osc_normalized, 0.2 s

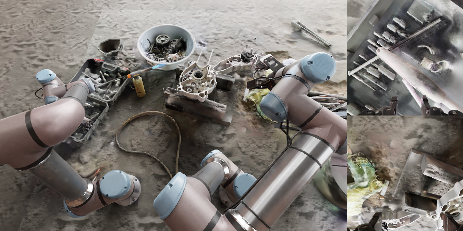R 373 -325 419, 49 2 -87, -3 100 1, 88. L 449 640 81, 4 0 -100, -27 96 -2, 36. Camera -112 14 1028, 49 3 -87, 3 -100 -1

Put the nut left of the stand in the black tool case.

[0.000, 0.000, 0.000, 0.000, 0.000, 0.000, -1.00, 0.086, -0.332, 0.006, -0.004, -0.034, -0.370, 0.17]
